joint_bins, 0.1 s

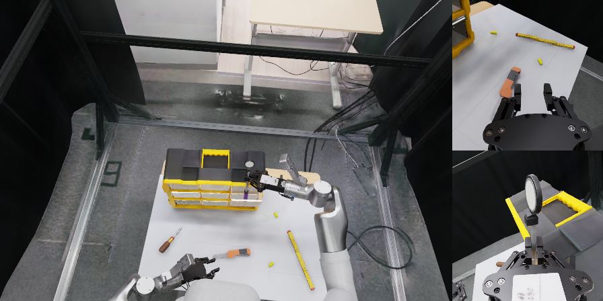R joints 35 29 -22 -84 42 38 59, 499 -41 364, 20 97 -11, 92 -22 -33, 6. L joints 49 40 7 -130 -20 6 -33, 213 52 172, 44 -84 -31, -83 -51 21, 31. Camera 56 15 1346, 48 3 -87, 10 -99 2

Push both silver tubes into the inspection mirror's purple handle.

134 128 130 126 130 136 126 0 128 128 128 128 128 128 128 109
